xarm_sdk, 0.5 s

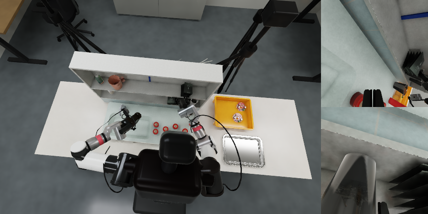R 542 -101 194, 64 9 -76, -25 96 -11, 7. L 367 239 199, 74 -28 -61, 46 -45 77, 0. Camera 66 49 1331, 32 2 -95, 8 -100 1
right.set_servo_cartesian([541.8, -100.6, 193.5, -172.1, 39.7, -160.1])
right.set_gripper_position(143)
left.set_servo_cartesian([366.9, 239.3, 198.6, 128.6, -11.5, 60.1])
left.set_gripper_position(0)

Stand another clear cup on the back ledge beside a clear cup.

right.set_servo_cartesian([542.3, -101.1, 207.2, -172.0, 39.7, -160.2])
right.set_gripper_position(0)
left.set_servo_cartesian([366.8, 239.4, 198.3, 128.5, -11.5, 60.1])
